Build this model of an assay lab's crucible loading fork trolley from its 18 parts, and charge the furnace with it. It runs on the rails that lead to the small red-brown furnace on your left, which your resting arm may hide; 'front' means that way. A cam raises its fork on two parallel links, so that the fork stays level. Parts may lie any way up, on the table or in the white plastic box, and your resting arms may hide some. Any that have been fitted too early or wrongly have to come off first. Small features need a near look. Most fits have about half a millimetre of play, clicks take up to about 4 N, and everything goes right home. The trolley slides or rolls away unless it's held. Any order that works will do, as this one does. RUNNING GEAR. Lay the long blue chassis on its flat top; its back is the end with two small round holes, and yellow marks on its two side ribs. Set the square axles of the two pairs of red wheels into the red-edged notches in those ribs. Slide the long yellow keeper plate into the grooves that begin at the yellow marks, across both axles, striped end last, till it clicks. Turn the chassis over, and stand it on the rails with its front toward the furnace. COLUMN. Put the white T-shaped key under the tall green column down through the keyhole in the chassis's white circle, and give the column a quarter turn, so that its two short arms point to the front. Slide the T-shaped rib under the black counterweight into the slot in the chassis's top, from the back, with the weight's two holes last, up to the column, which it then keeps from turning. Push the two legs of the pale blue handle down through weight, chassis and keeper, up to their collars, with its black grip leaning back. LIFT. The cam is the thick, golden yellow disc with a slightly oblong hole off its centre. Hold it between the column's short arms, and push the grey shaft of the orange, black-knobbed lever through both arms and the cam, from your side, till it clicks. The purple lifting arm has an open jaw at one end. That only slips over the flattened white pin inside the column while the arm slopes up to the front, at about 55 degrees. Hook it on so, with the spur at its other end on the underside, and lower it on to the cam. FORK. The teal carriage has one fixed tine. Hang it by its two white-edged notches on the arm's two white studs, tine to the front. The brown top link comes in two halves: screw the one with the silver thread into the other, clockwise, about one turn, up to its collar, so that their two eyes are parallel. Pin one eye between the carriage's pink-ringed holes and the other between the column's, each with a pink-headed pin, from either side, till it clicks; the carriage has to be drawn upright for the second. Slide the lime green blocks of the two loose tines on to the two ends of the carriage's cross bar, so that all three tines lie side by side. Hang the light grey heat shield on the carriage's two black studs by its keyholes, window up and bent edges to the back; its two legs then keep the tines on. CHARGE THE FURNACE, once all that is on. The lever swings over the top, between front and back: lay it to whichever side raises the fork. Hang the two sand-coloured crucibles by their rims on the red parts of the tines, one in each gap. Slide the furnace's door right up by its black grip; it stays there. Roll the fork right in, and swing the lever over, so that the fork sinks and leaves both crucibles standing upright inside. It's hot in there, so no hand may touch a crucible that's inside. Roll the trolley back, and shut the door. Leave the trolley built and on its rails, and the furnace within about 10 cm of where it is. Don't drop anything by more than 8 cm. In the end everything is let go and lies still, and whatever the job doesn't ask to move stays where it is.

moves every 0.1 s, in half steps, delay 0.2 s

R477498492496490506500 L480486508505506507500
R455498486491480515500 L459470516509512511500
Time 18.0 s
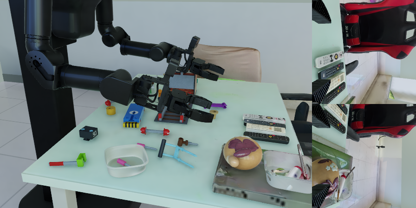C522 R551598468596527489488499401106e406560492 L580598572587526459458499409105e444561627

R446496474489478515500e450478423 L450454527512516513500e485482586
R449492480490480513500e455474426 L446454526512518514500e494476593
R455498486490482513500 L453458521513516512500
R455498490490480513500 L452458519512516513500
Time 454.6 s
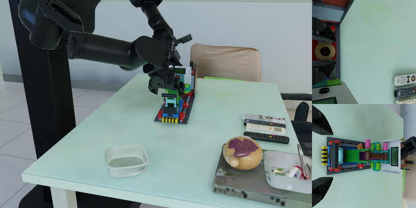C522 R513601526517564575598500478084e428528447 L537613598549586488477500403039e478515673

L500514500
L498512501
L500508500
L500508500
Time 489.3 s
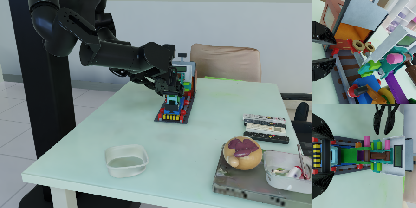C522 R516608543518564575597500477064e435535456 L506620610583550524483564425029e421545660

R502498516
R503498518
R503498518
R503498518
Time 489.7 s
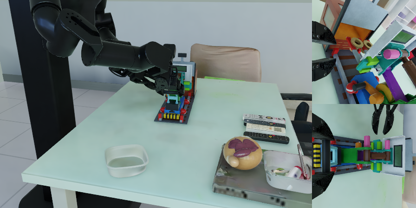C522 R517608545518564575597500477064e436535458 L506620610583550524483564425029e421545660

R503498518
R502498516
R504498516
R503498518
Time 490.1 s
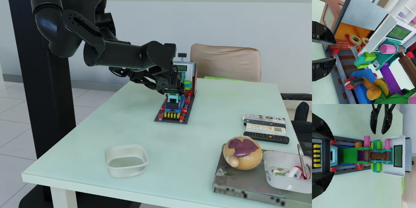C522 R517608548518564575597500477064e437536459 L506620610583550524483564425029e421545660

R502498516
R504498516
R503498518
R502500516
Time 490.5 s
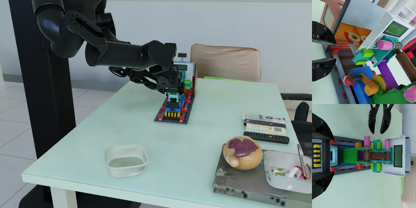C522 R518608550518564575597500477064e438536460 L506620610583550524483564425029e421545660

R504500516
R503498518
R502498516
R503498514
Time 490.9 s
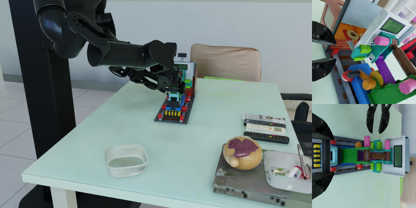C522 R518608553518564575597500477064e439537461 L506620610583550524483564425029e421545660

R502498516
R502498516
R502500516
R503500518
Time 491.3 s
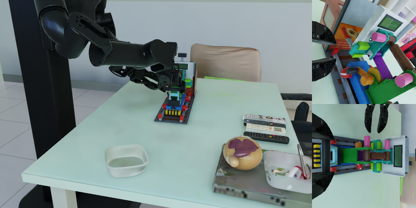C522 R519608555518564575597500477064e440537463 L506620610583550524483564425029e421545660

R504498516
R504498516
R502500516
R502500516
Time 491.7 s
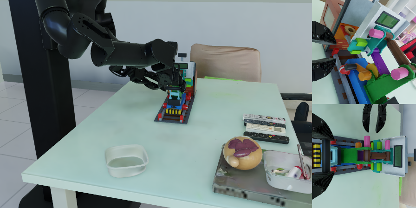C522 R520608558518564575597500477064e441538464 L506620610583550524483564425029e421545660

R503500514
R502500516
R502500514
R503500514
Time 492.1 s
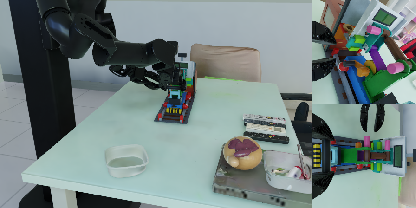C522 R520608561518564575597500477064e442539466 L506620610583550524483564425029e421545660

R504500516
R502500516
R502500514
R502500514
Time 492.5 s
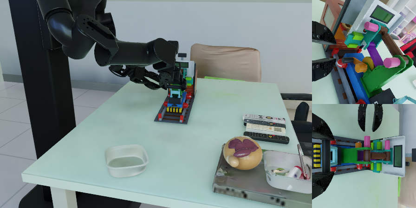C522 R521608563518564575597500477064e443539468 L506620610583550524483564425029e421545660

R503500514
R504500516
R502500516
R502500514
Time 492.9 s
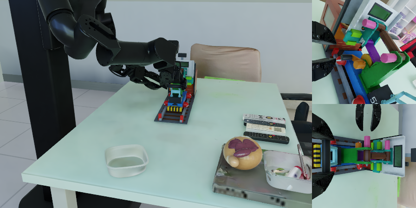C522 R521608566518564575597500477064e444540469 L506620610583550524483564425029e421545660

R503500514
R504500516
R502500514
R502500510e498508512
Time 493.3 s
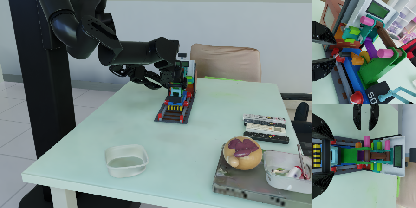C522 R522608569518564575597500477064e446540471 L506620610583550524483564425029e421545660

R501500508
R501500508
R500500506
R501500508
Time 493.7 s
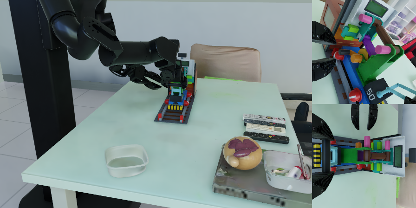C522 R522608570518564575597500478064e446541473 L506620610583550524483564425029e421545660

R501500508
R500500506
R500500500
hold
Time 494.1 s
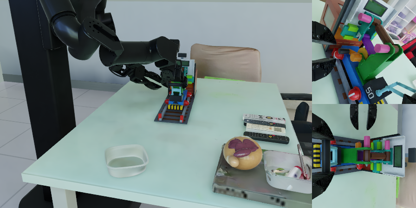C522 R522608571518564575597500477064e446541473 L506620610583550524483564425029e421545660

R500498500
R500496500
hold
hold
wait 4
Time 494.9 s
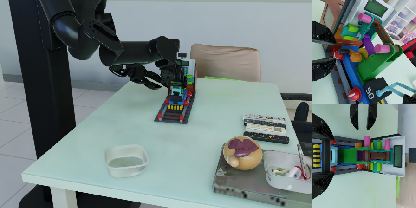C522 R522608571518564575597500477064e446541473 L506620610583550524483564425029e422546660

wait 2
L517508504503500501500
L533518508503498503500
L542520513503498503500
L537516511503498503500
L530514511
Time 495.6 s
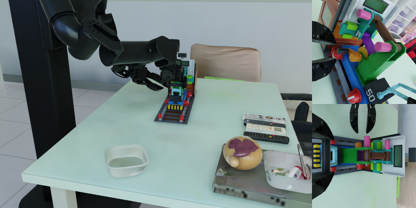C522 R522608571517564575597500477064e446541473 L511623611582551525482564426029e424547659

L519508505
L515508505
L515508505
L516508507
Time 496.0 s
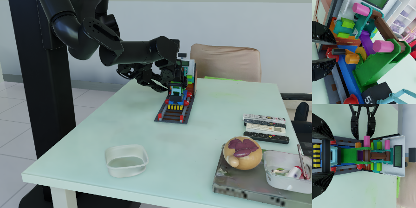C522 R522608571517564575597500477064e446541473 L515625613582552526482565426029e426548658

L515508505e499506492
L513508506e499506492
L511508506
L511508506
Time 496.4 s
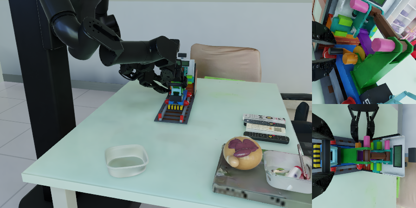C522 R522608571517564575597500477064e446541473 L517626613582552526482565426029e427549657

L510502503500498500471
L505500502501498502471
L503500501500500500481
L503500501500500500485
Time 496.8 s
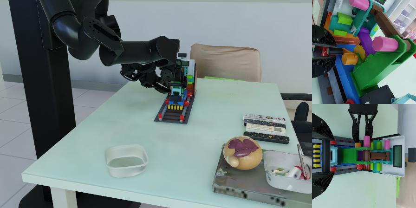C522 R522608571517564575597500477064e446541473 L519627614581552527482565426015e427550656

L503500501500500500485
L503500501500500500485
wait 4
L501494504
L502488506
L503486507
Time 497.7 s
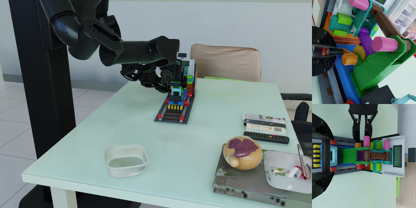C522 R522608571517564575597500477064e446541473 L519627614581553526482565426015e427549656

L502486506
L502484506
L502484506
L501482504
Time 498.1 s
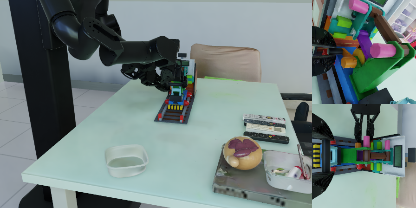C522 R522608571517564575597500477064e446541473 L519625615581553526482565426015e427549657

L501480504
L501482502
L500484500
L500484500
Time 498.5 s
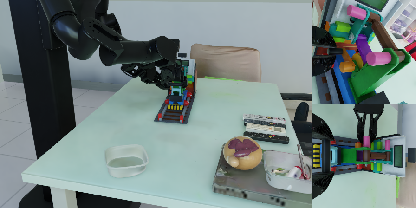C522 R522608571517564575597500477064e446541473 L519622615581553526482565426015e427548659

L500484500
L499484498
L499482496
L499484496
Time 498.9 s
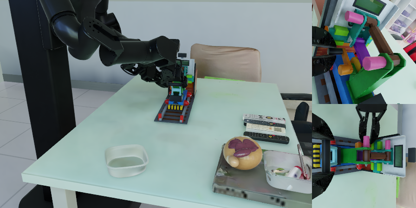C522 R522608571518564575597500477064e446541473 L519620615581553527482565426015e427547659

L499486496
L496486495
L496486495e488500496
L498488494e487502494
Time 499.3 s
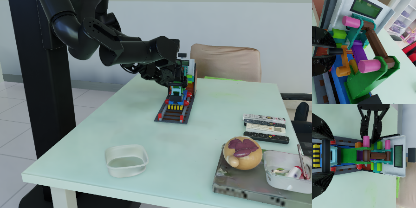C522 R522608571518564575597500477064e446541473 L519617615581552527482565426015e426547659

L495488493
L495488493
L496488491
L496488491
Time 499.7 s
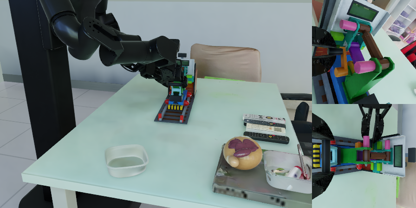C522 R522608571518564575597500477064e446541473 L518615613581552526482565426016e425548658

L496490491
L496490489
L495490487
L496492489
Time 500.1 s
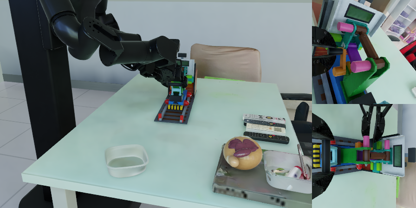C522 R522608571518564575597500477064e446541473 L518613612581552527482565426016e425548658

L495492487
L494492485
L494492485
L494494485
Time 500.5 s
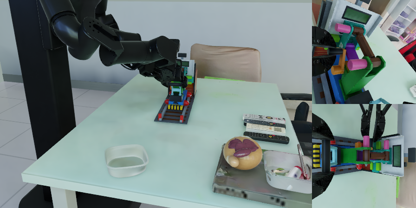C522 R522608571518564575597500477064e446541473 L517612610581552527482565426016e425549656

L496496484
L496496484
L496496484
L493498483
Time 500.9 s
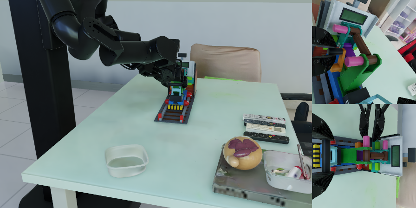C522 R522608571518564575597500477064e446541473 L517611608581552527482565426016e425550655

L493498483
L493500483
L493502483
L494502485
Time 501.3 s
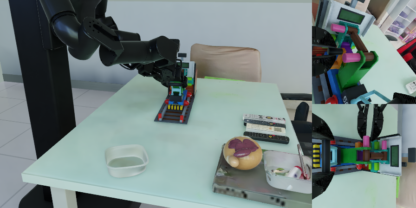C522 R522608571518564575597500477064e446541473 L516610605581552527482565426016e424551653

L494504485
L494504485
L495504487e490506485
L495506487e490506485
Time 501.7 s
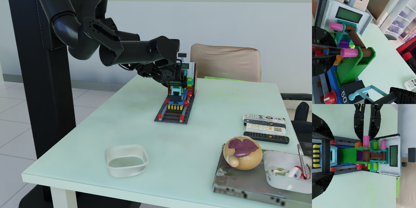C522 R522608571518564575597500477064e446541473 L516610602581552527482565426016e424552651

L495508487
L496508489
L494508490
L494510490
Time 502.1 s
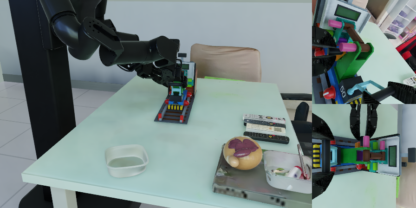C522 R522608571517564575597500477064e446541473 L515611600581552526482565426016e423553648

L494510490
L496510489
L496512489
L494512491
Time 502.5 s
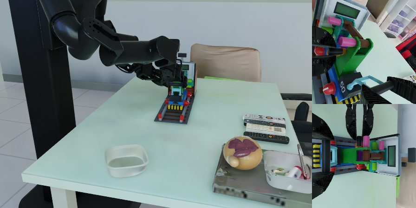C522 R522608571517564575597500477064e446541473 L514613597581552526482565426016e423554646

L495512493
L495512493
L495512493
L496512495
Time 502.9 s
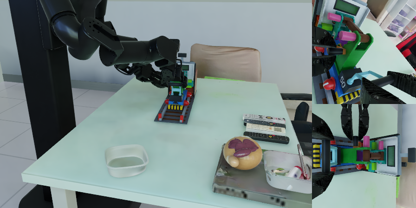C522 R522608571517564575597500477064e446541473 L514615596581552526482565426016e424555645

L496514495
L496512495
L497514497
L497516497
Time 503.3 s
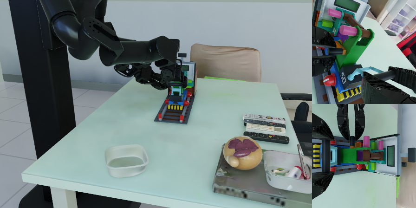C522 R522608571517564575597500477064e446541473 L514617594581552526482565426016e424555643

L497514497
L497514499
L497516499
L497514499
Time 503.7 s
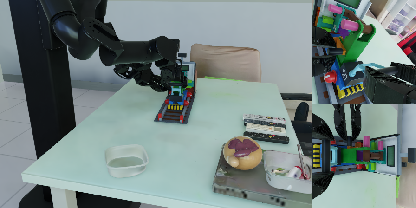C522 R522608571517564575597500477064e446541473 L513619594581552526482565426016e424556643

L498514501
L498514501
L498514501
L499514503
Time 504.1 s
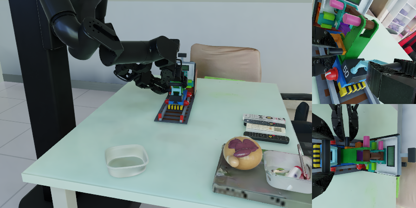C522 R522608571517564575597500477064e446541473 L513622593581552526482565426016e424556642

L500514504
L500512504
L499508503
L498504501
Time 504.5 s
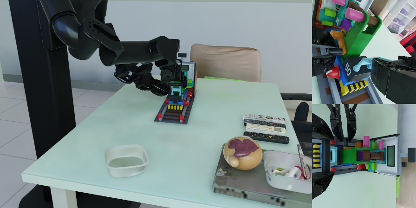C522 R522608571517564575597500477064e446541473 L514625594581553526482565426016e425556642

hold
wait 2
L498500501500500500514
L498500501500500500512
L498500501500500500510
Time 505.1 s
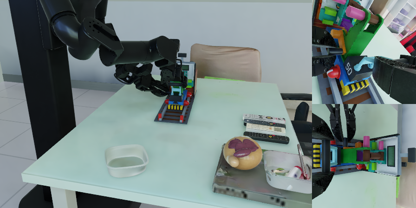C522 R522608571517564575597500477064e446541473 L514625594581552526482565426016e425556642

hold
hold
hold
hold
